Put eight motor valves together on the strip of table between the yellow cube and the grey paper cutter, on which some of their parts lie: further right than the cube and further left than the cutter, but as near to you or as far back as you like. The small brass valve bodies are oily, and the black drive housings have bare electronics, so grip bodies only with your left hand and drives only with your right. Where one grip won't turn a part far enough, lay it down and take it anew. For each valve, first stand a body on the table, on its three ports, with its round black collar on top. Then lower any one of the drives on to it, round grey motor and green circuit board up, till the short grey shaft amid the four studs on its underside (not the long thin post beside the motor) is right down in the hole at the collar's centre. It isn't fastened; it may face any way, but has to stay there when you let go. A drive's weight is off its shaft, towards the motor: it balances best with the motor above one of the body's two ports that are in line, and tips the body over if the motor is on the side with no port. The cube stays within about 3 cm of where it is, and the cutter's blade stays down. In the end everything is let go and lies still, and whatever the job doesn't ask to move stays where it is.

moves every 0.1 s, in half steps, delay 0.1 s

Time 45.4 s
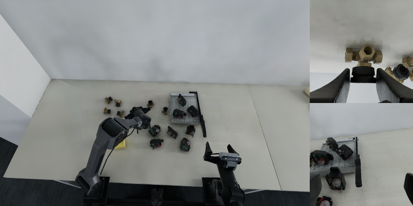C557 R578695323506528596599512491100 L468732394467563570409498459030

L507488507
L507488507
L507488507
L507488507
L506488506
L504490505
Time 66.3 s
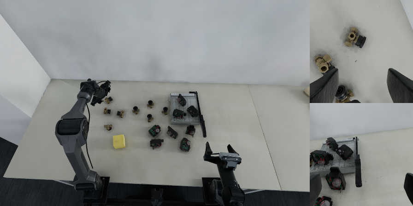C557 R578695323506528596599512491100 L427707404505591541556464575058

L517528463471474468500
L520526463469476467500
L523522462469476467500
L525518464469476467500
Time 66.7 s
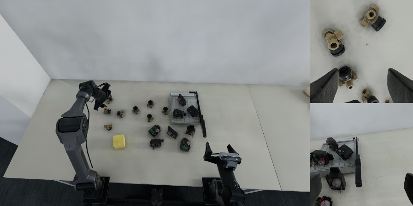C557 R578695323506528596599512491100 L430712398517595526540470587058

L529514464469478467500
L528512466468478469500
L518506476477484477500
L513510485482490483500
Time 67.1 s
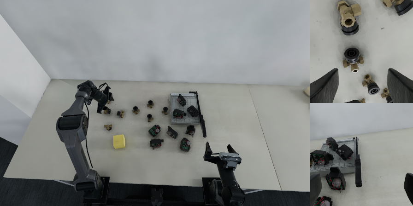C557 R578695323506528596599512491100 L435715393530594513525479595058

L508514491488494489500
L507518493488496492500
L506518494488496492500
L506514494490498493500
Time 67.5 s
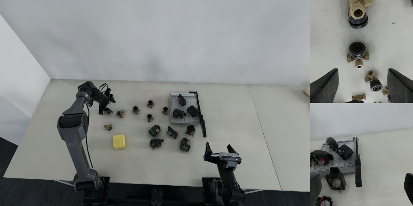C557 R578695323506528596599512491100 L437718391536593507521484597058

L506512494490498493500
L505512496492498494500
L505512496493498493500
L502506497494496494500
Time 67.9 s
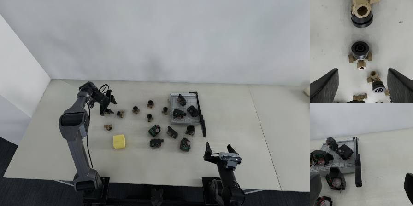C557 R578695323506528596599512491100 L438721391538592503520488597058

hold
L497496498
L497496498
L497498498
